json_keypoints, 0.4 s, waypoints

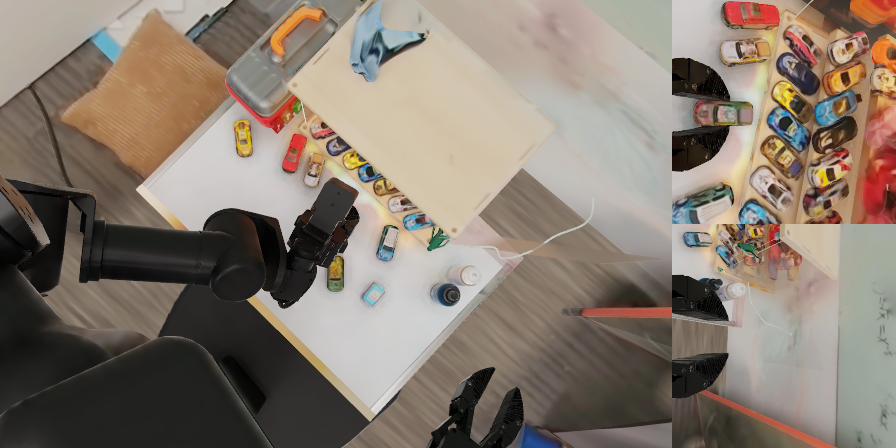R 269 -227 257, 81 11 -58, 15 -99 2, 35. L 291 120 27, 52 16 -84, 29 -96 0, 27. Camera 208 26 1097, 6 7 -100, 74 -67 -1
{"right": {"points": [172.4, -240.2, 327.1, 265.1, -199.5, 257.0, 273.2, -254.1, 257.9]}, "left": {"points": [228.7, 100.5, 127.7, 298.2, 97.3, 27.1, 284.4, 142.0, 27.1]}}

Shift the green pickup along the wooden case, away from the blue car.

{"right": {"points": [172.2, -240.0, 327.0, 264.8, -198.7, 256.9, 273.1, -254.6, 257.8]}, "left": {"points": [229.1, 101.1, 139.0, 297.2, 103.2, 38.6, 286.5, 137.4, 38.5]}}
